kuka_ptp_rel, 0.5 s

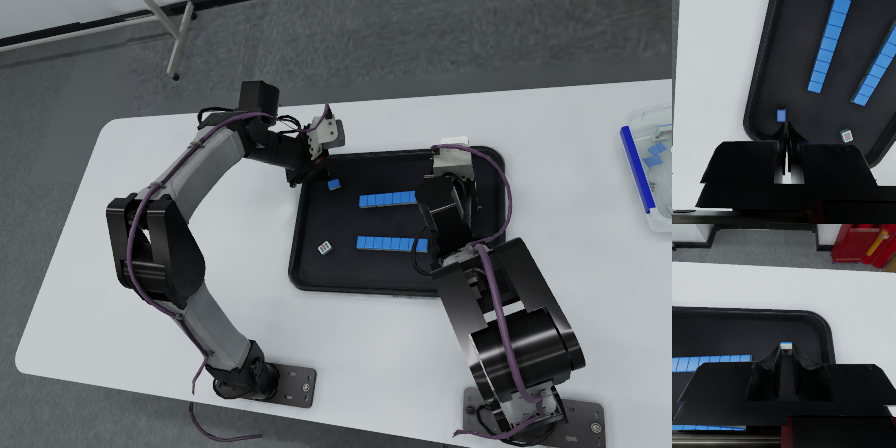R joints 25 98 30 45 21 8, 393 -109 47, 93 4 -37, 4 -100 1, 15. L joints -3 111 84 -49 32 65, 399 146 70, 18 -54 -82, -95 -31 0, 0. Camera -12 -196 837, 35 35 -87, 13 -94 -32

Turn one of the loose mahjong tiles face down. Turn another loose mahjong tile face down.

R: PTP_REL {A1 -0.06, A2 0.20, A3 -0.40, A4 0.86, A5 0.12, A6 0.25}
R: GRIP(0.0)
